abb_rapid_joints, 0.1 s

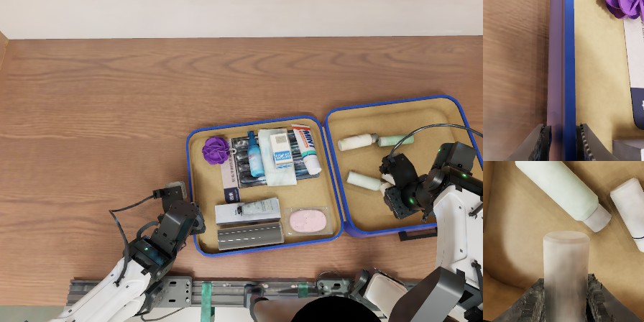R joints -27 76 47 -54 -10 -51, 218 -329 106, 19 9 -98, 41 -91 -1, 25. L joints -35 50 7 -7 -12 -44, 206 160 44, 64 -16 -75, 13 -94 31, 15. Camera 18 16 914, 34 2 -94, 1 -100 -2
T_ROB_R: MoveAbsJ [-26.8,76.2,47.2,-54.0,-10.1,-51.0], vmax, fine, tool0;
T_ROB_R: g_MoveTo 25.2;
T_ROB_L: MoveAbsJ [-34.6,50.2,7.2,-7.4,-12.4,-43.6], vmax, fine, tool0;
T_ROB_L: g_MoveTo 14.6;

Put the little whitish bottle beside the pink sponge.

T_ROB_R: MoveAbsJ [-19.9,73.1,49.9,-56.9,-8.7,-39.3], vmax, fine, tool0;
T_ROB_R: g_MoveTo 18.2;
T_ROB_L: g_MoveTo 7.5;
